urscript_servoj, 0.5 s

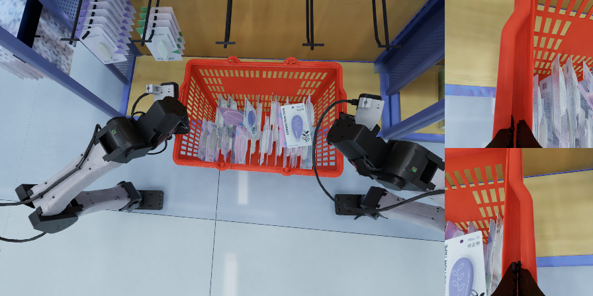R joints 58 65 75 -67 38 56, 220 -241 301, 75 4 -66, -10 -98 -16, 3. L joints -53 75 81 -62 -21 -49, 244 182 278, 60 -19 -78, -3 -98 21, 4. Camera -6 2 978, 20 9 -97, 2 -100 -9
servoj([1.0158, 1.1307, 1.3073, -1.1653, 0.6702, 0.9736]) # right
rq_move(246) # right
servoj([-0.9241, 1.3162, 1.4176, -1.0832, -0.3713, -0.8528]) # left
rq_move(245) # left

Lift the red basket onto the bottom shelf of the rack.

servoj([0.5836, 0.9936, 1.1919, -0.9525, 0.3469, 0.5815]) # right
rq_move(255) # right
servoj([-0.9500, 1.5811, 1.6687, -1.0448, -0.4134, -0.8408]) # left
rq_move(255) # left
